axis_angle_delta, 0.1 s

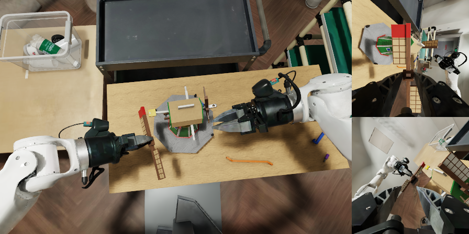R 404 -90 363, -15 96 -24, 58 -11 -81, 35. L 377 99 300, 21 -85 -49, 13 -47 87, 24. Camera 308 22 861, 24 -1 -97, -4 -100 0

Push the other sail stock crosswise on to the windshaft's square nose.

right position: -1.6 0.4 0.4; rotation: 0.27 0.89 -0.37 9.5; gripper: 3.5
left position: -0.6 -1.9 2.1; rotation: -0.97 -0.22 0.00 8.7; gripper: 0.0
